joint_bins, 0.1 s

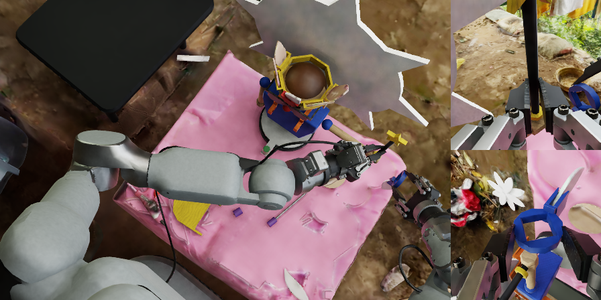R joints -42 60 19 87 147 -4 66, 591 -183 175, 45 51 -73, -84 -2 -54, 46. L joints 31 -68 33 -94 -45 15 -28, 597 -99 239, 81 -47 -35, -50 -87 0, 9. Camera 158 -1 1275, 20 16 -97, 64 -77 0

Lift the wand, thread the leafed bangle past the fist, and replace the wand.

128 128 128 128 128 128 128 0 127 128 127 125 127 131 127 0
